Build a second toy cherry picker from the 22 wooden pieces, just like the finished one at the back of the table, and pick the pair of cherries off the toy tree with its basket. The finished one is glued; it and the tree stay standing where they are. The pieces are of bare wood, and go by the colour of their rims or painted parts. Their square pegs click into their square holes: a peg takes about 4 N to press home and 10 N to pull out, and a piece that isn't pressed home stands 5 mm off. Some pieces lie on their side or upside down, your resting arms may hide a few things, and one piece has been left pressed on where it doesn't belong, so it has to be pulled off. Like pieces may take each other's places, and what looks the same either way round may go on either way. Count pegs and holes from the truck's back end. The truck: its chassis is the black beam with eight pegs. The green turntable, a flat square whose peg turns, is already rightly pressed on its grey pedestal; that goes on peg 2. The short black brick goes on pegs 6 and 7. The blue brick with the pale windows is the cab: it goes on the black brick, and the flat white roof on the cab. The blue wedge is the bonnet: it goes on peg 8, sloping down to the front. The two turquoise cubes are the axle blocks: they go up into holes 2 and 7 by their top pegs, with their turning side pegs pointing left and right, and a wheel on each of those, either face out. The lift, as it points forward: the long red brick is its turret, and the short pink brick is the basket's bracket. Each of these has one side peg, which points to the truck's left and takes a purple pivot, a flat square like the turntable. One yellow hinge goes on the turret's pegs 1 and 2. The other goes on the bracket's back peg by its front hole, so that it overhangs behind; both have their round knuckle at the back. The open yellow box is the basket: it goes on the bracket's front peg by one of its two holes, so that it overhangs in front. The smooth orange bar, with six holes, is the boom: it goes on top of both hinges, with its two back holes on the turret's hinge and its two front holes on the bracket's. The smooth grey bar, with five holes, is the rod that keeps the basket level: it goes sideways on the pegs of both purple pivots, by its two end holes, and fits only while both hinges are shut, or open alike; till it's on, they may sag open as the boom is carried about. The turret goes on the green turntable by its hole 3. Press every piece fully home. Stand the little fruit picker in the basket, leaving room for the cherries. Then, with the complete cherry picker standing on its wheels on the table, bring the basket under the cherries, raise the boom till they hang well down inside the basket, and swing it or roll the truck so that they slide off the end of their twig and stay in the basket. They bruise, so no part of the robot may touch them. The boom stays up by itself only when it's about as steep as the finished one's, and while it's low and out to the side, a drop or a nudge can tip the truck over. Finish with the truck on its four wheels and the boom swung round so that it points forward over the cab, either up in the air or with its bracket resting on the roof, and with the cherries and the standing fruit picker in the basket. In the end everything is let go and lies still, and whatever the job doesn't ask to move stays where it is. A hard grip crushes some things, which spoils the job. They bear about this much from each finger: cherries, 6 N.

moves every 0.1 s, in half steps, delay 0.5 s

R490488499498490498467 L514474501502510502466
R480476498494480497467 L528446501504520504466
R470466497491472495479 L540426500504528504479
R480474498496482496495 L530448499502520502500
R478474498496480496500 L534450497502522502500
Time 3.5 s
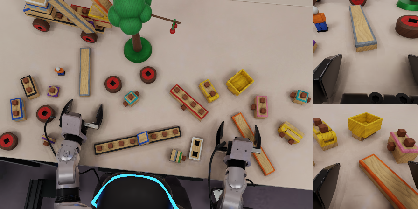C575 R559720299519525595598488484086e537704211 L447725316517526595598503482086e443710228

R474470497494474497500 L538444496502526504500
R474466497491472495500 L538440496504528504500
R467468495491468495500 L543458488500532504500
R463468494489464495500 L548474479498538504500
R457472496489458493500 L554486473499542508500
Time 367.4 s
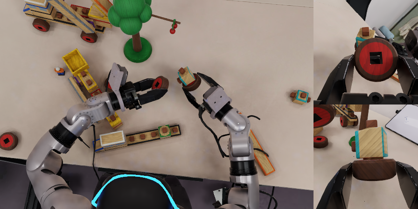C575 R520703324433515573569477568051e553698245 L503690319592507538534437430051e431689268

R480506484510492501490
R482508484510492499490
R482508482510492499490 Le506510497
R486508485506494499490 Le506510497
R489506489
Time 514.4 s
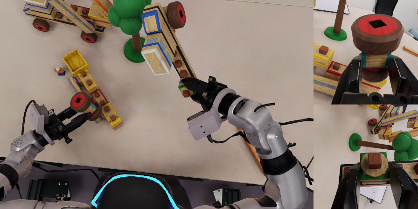C575 R515670309432554550466417544031e567666250 L457695304581505558554458427031e412664245

R495490492476514539490 L571484471495536474490
R495492490478514538490 L567480465497538474490
R495492490476512539490 L565476463500540476490e524550520
R495490490476512539490 L564476461502540476490e530552521
R495488492476510537490 L563472464504540476490
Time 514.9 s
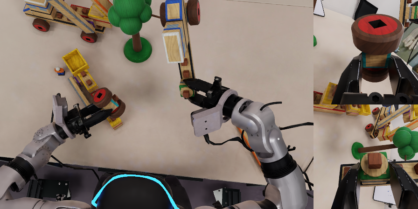C575 R515671308426546548489420559031e567668248 L472691304589490545533445423031e413677247

R495492490474508537490 L561468464504540476490
R495492490475504533490e498518498 L565468471502536478490
R495492490477502528490e496516500 L564470479500528484490
R495492492482500524490 L559472488501522486490
R497496492487498515490 L541480492501514492490e532524519
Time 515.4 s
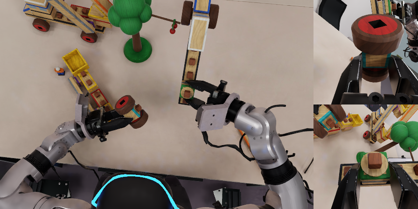C575 R515670307420535550517435574031e568671245 L486688297594473520500441419031e419686252

R497496492484498520490 L523486494501508494490e521518506
R497496492477500526490 L508486495504504496490
R497496490471502533490 L502486496
R497494492469504535490 L504486496
R497492492469502535490 L503486494502504496490
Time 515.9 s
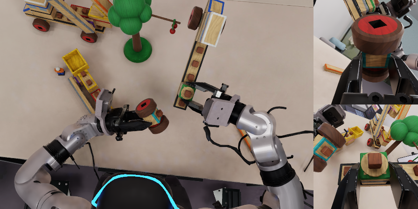C575 R514669306416527547531453582031e568674245 L498683294593462502479442421031e425692259

R497490490470502537490 L503486494502504496490
R497492490470502537490 L503488494
R497492490470502537490 L502490498
R497490490470500537490 L502492498
R499492492470500537490 L500496500
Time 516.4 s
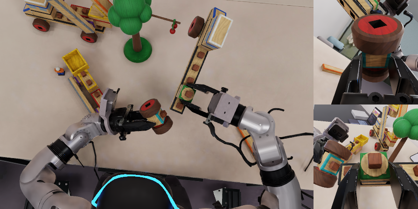C575 R514669305413519545541479589031e567676244 L499683294593463502479442421031e427693259

R499494490472496537490
R497496490472494537490 Le506510495
R497498490474490539490 Le506510495
R497500490474488539490
R499504490474486539490 L500504500
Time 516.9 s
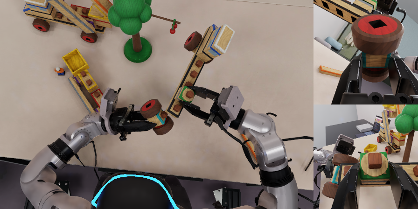C575 R513669304411508544545513588031e566679244 L499682294592462500476443421031e427694259

R497504488472484539490
R499504490472484541490
R497504488474484541490
R499504488474484541490
R499502488474484541490
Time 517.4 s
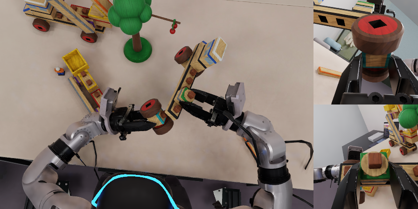C575 R513670303409494540534542584031e565683244 L499681294592461500476443421031e428695259

R499498490483488530490
R499494492494494517490
R499492492501496508490
R499490492503498508490
R499490492503498508490
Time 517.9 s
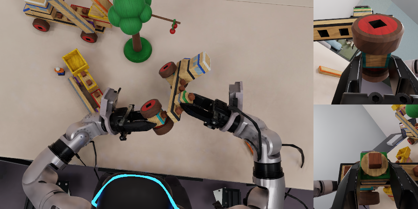C575 R513672302409477535512566574031e562687244 L499682294592462500476443421031e428695259

R499490492503498508490
R499490494503498506490
R498494496
hold
hold
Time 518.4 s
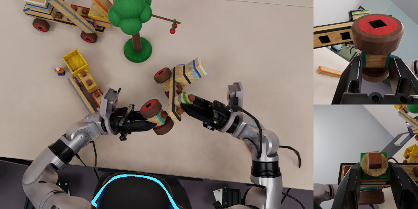C575 R513673302410474535507570571031e562688244 L499682294592461500476443421031e428695259

hold
hold
L502496504498498500490
L507492507494496501490
L509488509492494499490
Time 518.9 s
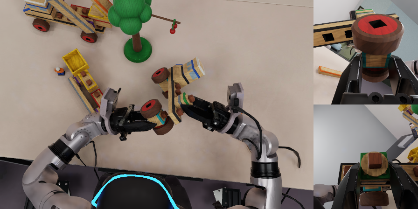C575 R513671301410471533505569572031e562688244 L499682294592461500476443421031e428695259

L507486509492494499490
L509486507
L511486507
L509488505
L504492502
L502494500e508508497
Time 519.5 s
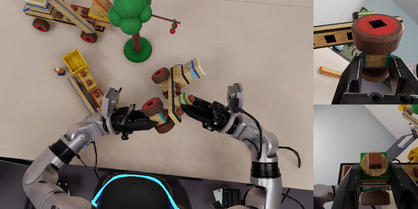C575 R513671301410471534505569572031e562688244 L500681295592462504479440423031e428695259

L502496500e508510497
hold
L500500500
L504502496
L507502493
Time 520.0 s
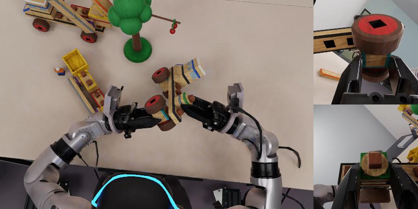C575 R513671301411471534505569572031e562688244 L502679296592462506480439423031e429695260

L509504491
L504504496
L500502500
L498500504
L497498508
